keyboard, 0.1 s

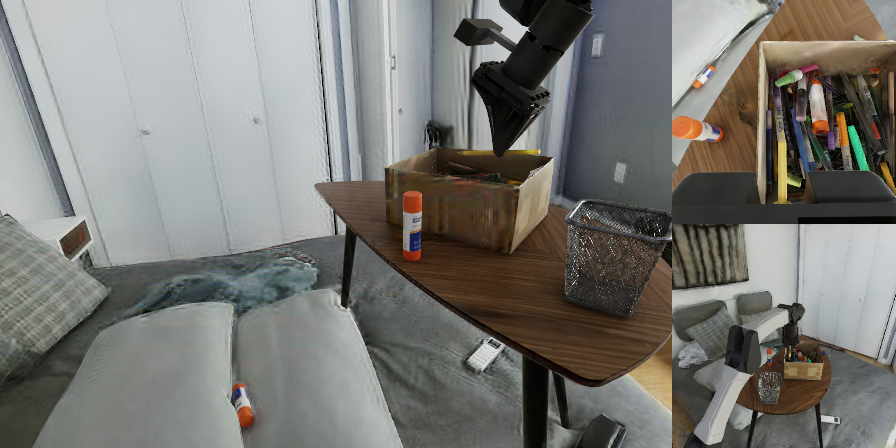R 240 149 609, -42 84 35, 65 0 76, 5. Camera 304, -2 39 92, 100 6 0

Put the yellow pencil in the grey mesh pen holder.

> d2 r2 s7 k2 e4 x5
